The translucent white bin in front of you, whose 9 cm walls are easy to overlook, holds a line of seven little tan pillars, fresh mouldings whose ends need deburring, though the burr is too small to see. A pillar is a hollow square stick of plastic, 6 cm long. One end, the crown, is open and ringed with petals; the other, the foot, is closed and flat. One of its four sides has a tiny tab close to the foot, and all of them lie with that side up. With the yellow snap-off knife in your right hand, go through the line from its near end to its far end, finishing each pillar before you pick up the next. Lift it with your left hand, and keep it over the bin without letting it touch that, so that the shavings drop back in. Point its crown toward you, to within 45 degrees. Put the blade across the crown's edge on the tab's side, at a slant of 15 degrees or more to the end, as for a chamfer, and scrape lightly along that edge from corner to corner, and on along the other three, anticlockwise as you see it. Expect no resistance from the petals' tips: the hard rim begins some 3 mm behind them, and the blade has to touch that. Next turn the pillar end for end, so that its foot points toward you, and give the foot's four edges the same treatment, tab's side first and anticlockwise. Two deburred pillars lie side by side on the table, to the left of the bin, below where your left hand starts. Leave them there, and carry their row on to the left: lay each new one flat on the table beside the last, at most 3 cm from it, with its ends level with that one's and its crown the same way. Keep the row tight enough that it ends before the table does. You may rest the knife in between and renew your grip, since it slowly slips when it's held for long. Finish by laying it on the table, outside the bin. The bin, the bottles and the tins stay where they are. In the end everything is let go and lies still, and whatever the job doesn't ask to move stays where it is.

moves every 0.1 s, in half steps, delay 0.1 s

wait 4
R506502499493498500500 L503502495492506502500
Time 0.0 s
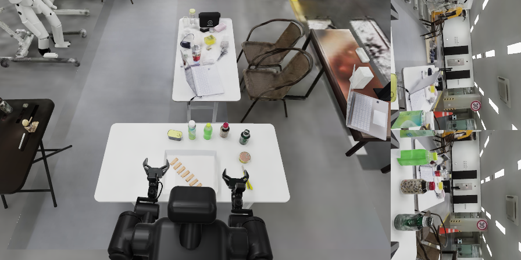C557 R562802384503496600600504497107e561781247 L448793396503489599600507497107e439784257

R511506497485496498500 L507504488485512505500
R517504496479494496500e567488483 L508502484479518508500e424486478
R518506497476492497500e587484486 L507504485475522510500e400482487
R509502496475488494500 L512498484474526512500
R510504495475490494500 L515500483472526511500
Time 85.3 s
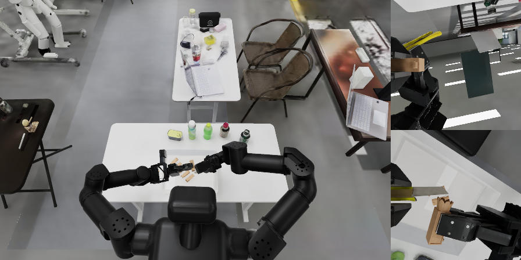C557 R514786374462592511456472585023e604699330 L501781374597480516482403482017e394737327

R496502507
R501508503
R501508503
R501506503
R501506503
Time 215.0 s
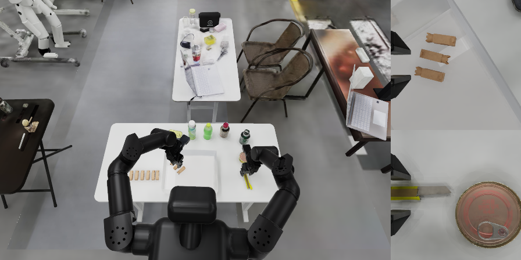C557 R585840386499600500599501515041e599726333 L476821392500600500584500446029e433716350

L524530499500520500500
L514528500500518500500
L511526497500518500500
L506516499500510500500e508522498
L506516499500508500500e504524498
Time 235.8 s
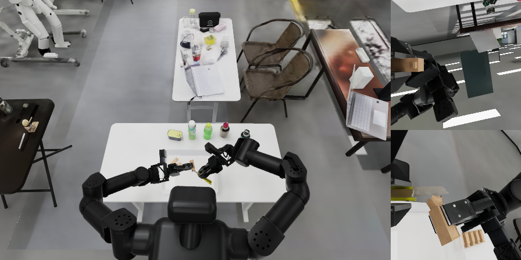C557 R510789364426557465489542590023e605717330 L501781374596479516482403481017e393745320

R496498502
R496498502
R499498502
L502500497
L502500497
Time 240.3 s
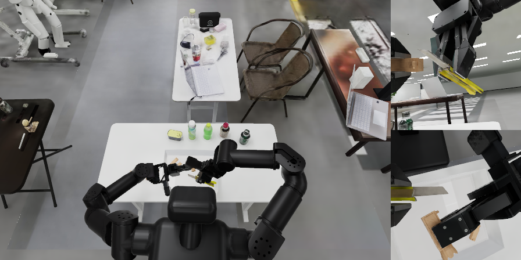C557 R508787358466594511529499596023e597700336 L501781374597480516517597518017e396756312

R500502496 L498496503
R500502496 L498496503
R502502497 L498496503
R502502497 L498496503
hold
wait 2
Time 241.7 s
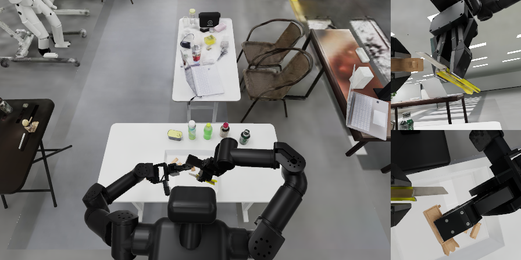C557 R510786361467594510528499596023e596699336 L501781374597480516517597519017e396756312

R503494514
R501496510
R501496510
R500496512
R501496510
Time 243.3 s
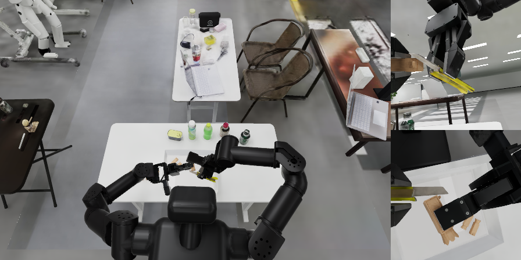C557 R510786364467594510527500596023e596699336 L501780375597480516517597519017e396756312

R504514505
R504516505
R507518504
R506520506505498503490
R506522509508494505490
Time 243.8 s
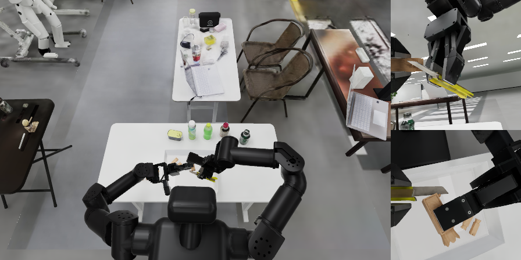C557 R510789365465593511525498597023e598701335 L501780375597480516517597519017e396756312

R505520503513486513490 L500502496
R503518499519480519490 L500502496
R502522482515478521490
R502522485515478521490
R503520488516478519490
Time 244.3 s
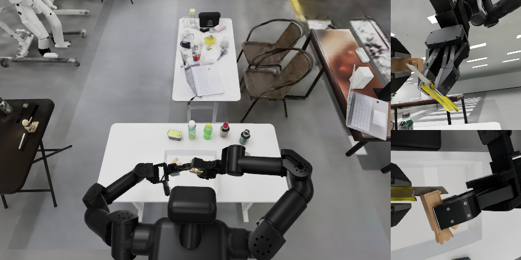C557 R509791368448583520510482598023e606707329 L501780374597480516517597519017e396756312

R504520490516478519490
R501518494516478519490
R504518498516480519490
R503516502515478521490
R502516504515478521490
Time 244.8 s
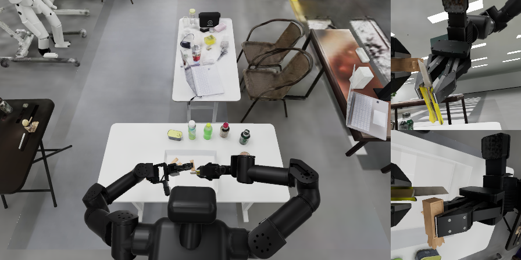C557 R508792370429567522494463593023e613714322 L501780374597480516517597519017e395756312

R500516507516480519490
R499514506514480518490
R499514502508488510490
R497510501506490506490
R490500501506488509490
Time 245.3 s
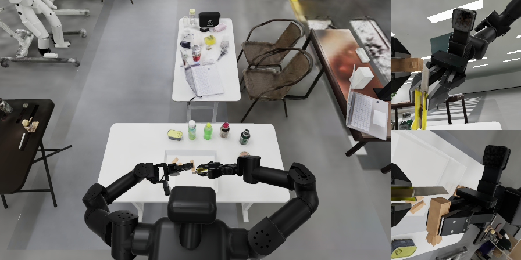C557 R508793373418554519486449585023e613719321 L501780374597480516517597519017e395756312

R493504503505490508490
R493504500502496504490
R494502499
R494498499
R494496499
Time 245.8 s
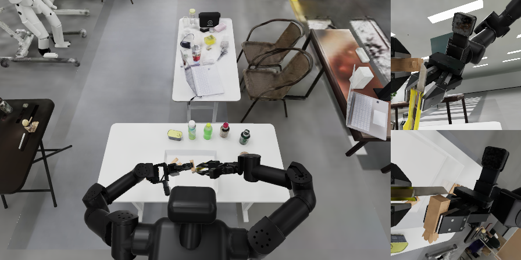C557 R507793374416551518485446583023e612721323 L501781374597480516517597519017e395756312

R493496500
R493496500
R493496500
R496496500
R496496500
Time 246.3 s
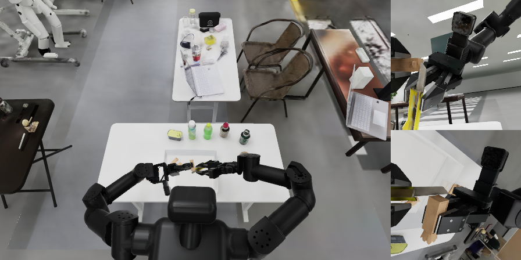C557 R506793375416551517485447583023e612721323 L500780375597480516517597519017e395756312

R496496500
R496496500
R496496500
R497496501
R497496501
R500496500499498502490
R504496500
R511498502
R514498504
R517498503
R517498506
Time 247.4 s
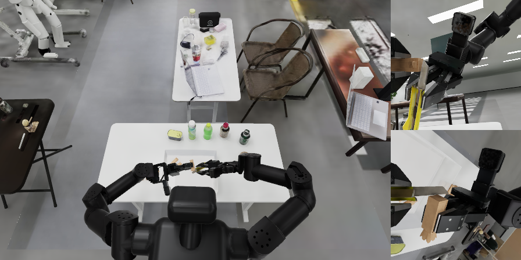C557 R507792374415550515484447583023e612720323 L500780374597480516517597519017e395756312

R520498505500502493490
R524496508498500487490
R523496498497500475490
R522500490498500466490
R517492484497496463490
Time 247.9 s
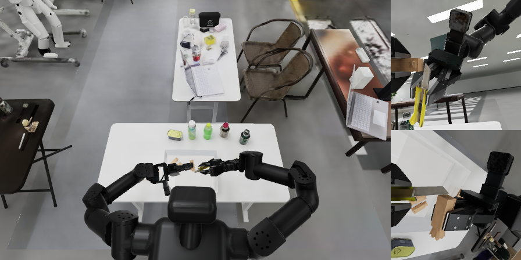C557 R512792374424564515476452584023e613715322 L501781374597480516517597518017e395756312

R517492484497496463490 L501496503
R510488487497496463490 L501496503
R509486489496496465490 L500496504
R505484496497496463490 L500498504
R504484500497496463490 L498498503
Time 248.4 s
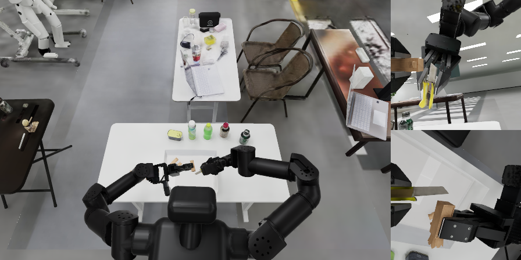C557 R515789372449585511461466586023e609704326 L501781374597480516517597519017e396756312

R496484502498496468490
R496488507498496473490
R496496507498498485490
R496500510
R501506506
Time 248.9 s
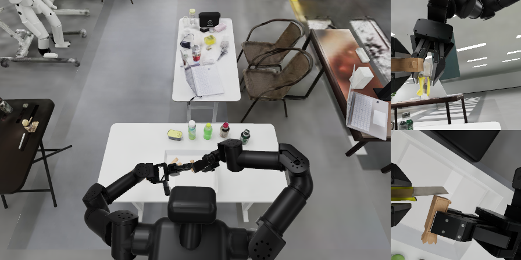C557 R513786374464593509454474585023e600696333 L501781374597480516517597519017e396756312

R502506504
R503508502
R503508502 L502500497
R503508502 L504500498
R503506502 L502500497
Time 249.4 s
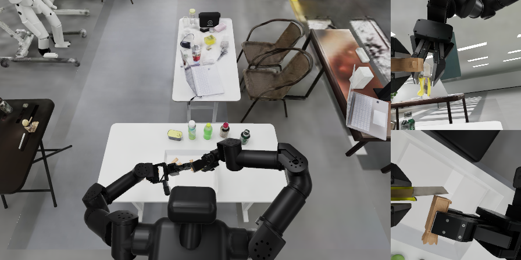C557 R513787374465593508454475585023e600697333 L500781375597480516517597519017e395756312

R503506502 L502500497
R506504501 L502500497
R506504501 L502500497
R506504501 L502500497
R504504500 L502500497
R504504500 L502500497
R503502502
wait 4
R500496500
R500492500
R498486499
R496482500
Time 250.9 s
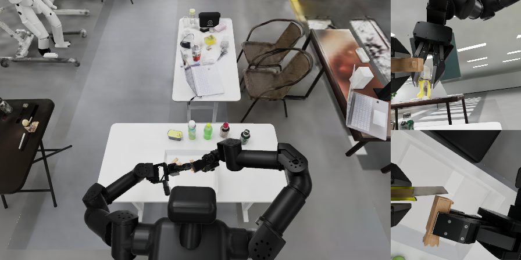C557 R514787374465593508455476586023e600696333 L501780374597479516517597519017e395756312

R494480499
R491480499
R490480496497500505490
R492482495490504508490
R496492488481510512490
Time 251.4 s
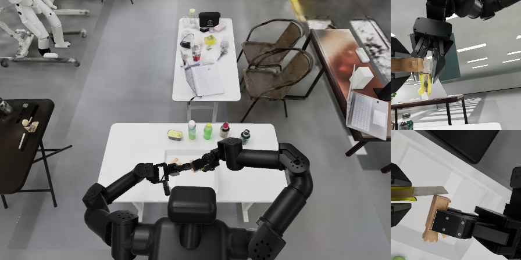C557 R513784373464593505457478587023e601696332 L501780374597479516518597519017e395756312

R501504479472512515490
R503510476468514518490
R503514473466516517490 L499498506
R498512473464514516490 L499498506
R495512474464514516490 L500498504
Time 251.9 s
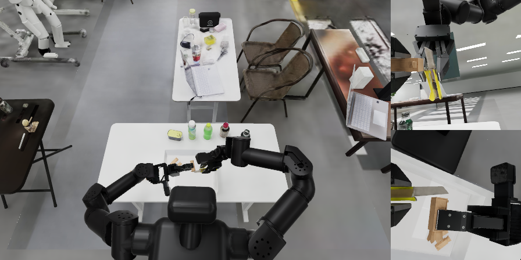C557 R514785369451586487471498596023e604702330 L501781374597480515517597518017e396756312

R491512476466514517490 L498498503
R490510478465514518490 L498498503
R489508479465514518490 L498498503
R489510479466514517490
R488508481466514517490
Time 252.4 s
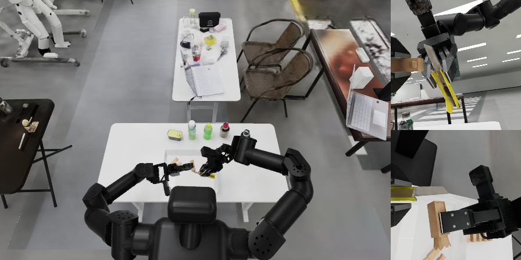C557 R512787364436571471483523596023e605710330 L501781374597480516517597519017e396756312

R489506484466514517490
R490506489470512514490
R491504492475508513490
R490502496486502508490
R493502500
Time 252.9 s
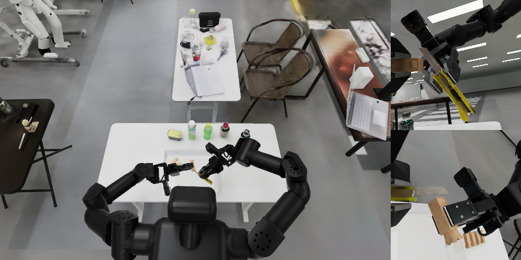C557 R511789363426557464489543590023e605715330 L501781374597480516517597519017e395756312

R493498500
R493498500
R496498500
R497498501
R496498500 L502500497
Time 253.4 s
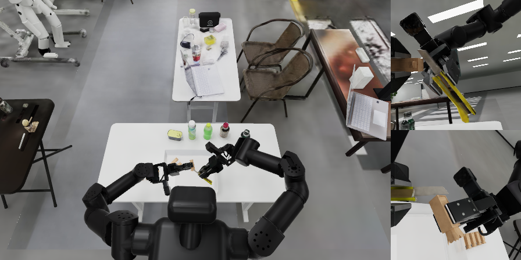C557 R511789364426556463488543589023e604716331 L500781375597480516517597519017e395756312

R496498500
R496498500
R496498500
R496498500
R497498498
R497498498
R496498500
R496498500
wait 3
R494500499
R491500499
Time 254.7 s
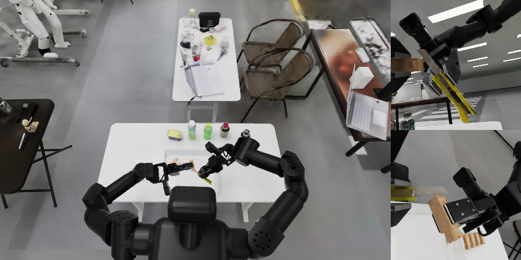C557 R510789364426556462487543589023e603716331 L500781375597480516517597519017e395756312

R487502499
R487504499
R488504497
R489504498
R488504500
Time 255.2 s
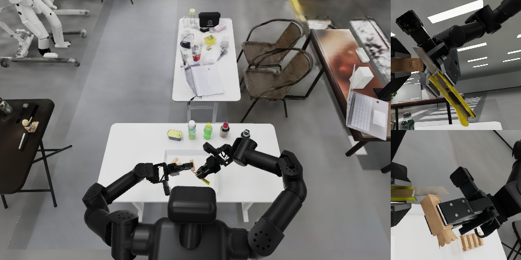C557 R507789363426555462487543589023e602717332 L500780374597480516517597519017e395756312

R488504500
R492500490
R498496477
R502492466 L484504507498498511490
R509490463 L474506507496498521490
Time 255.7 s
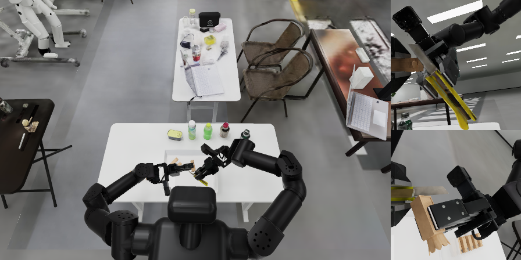C557 R505789360426556463488543590023e603716331 L501781374597482516515597518017e394754312

R519492465503502495490 L456506510494498532490
R531498470505504492490 L447508509494500536490
R536496476507506488490 L433512513496500537490
R537496478508506486490 L429516512497498536490
R526494485505502492490 L448510512497498524490
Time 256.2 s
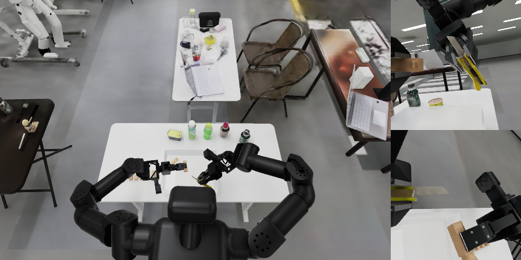C557 R511788354429563470495538592023e610713326 L487785375598514516484598512017e386745310

R524496489505502492490 L449512510497500520490
R527500491506504490490 L438520513497498524490
R527496491506504490490 L428522517497496527490
R526496493505506489490 L432520514496498526490
R526496493506506490490 L429524515495498527490
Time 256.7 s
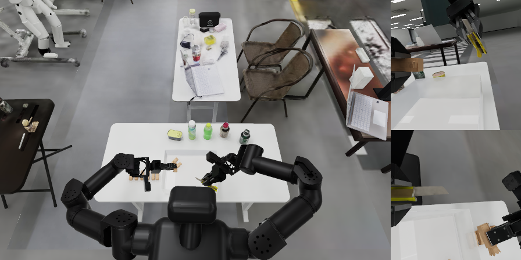C557 R517787353433571477502533594023e614709321 L473791376593534514464593508017e382737309

R525496494506504490490 L431522516497498527490
R525496494506504490490 L431522516497498527490
R524496496506504490490 L428524514496498528490
R523496493505504489490 L429522515496498526490
R522496495505504489490 L432524514496498526490
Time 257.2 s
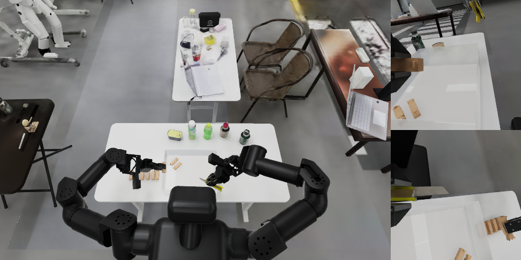C557 R522786353439578484509526596023e617706318 L457797378582556512443582505017e380733310

R522496495506504490490 L429528515496498528490
R521496497506504490490 L432524514497498527490
R521496497506504490490 L432524514499498525490
R521496497506504490490 L430526513497498527490
R519496496506504490490 L436526512496498526490
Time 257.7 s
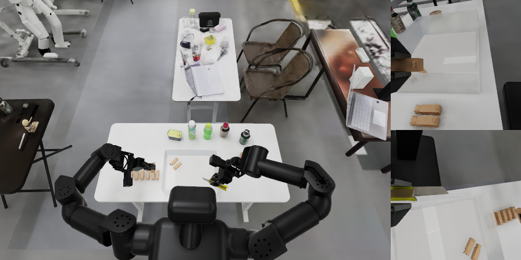C557 R528786353446584492515519597023e619703315 L440805380566575510425566502017e381730312

R518496497506504490490 L438526513496498526490
R518496497506506490490 L433528513495498527490
R517496499506506490490 L436526512496498526490
R515496498506504490490 L438526513499498525490
R514494500506504490490 L433530513497498527490
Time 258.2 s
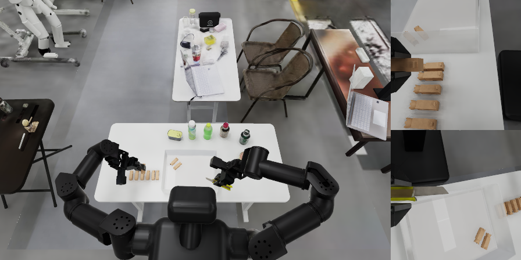C557 R532785353454589500522511597023e619701314 L424813382547588507412547499017e383729316

R513496498505504492490 L437528510496500526490
R514496500507504488490 L439530511494500529490
R515496498508506486490 L436532512495498535490
R508496498505502492490 L457520509498498522490
R507498497504500493490 L461518509497498524490
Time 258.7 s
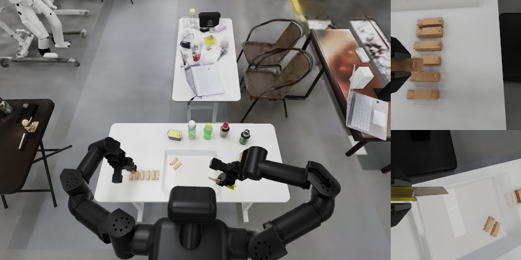C557 R535784354463593508527503596023e619699314 L409821383524597502403524497017e386729321

R511498497505502492490 L451526510495498535490
R505498496504502493490 L457526509495500530490
R500498496 L460524508496498526490
R500500496 L461522509499498516490
R500500496 L470522507
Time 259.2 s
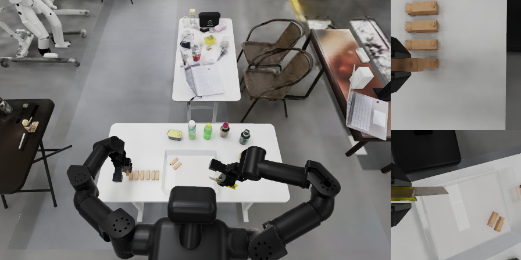C557 R536784354467594512529498596023e619699314 L399828384500600499400500497017e390731325

R500500496 L471518505
R500500496 L477516507
L487508506
L488508504
L487510506
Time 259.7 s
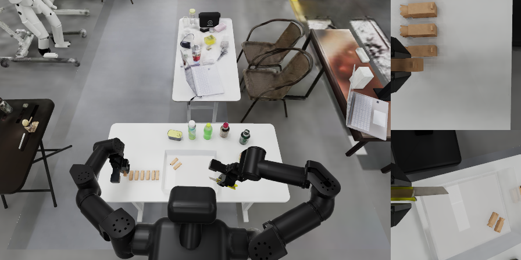C557 R536784354467594511529498596023e619698314 L395832384500600499400500497017e392732327

L488508504
L491508504
L490510505
L492508505
L495508504
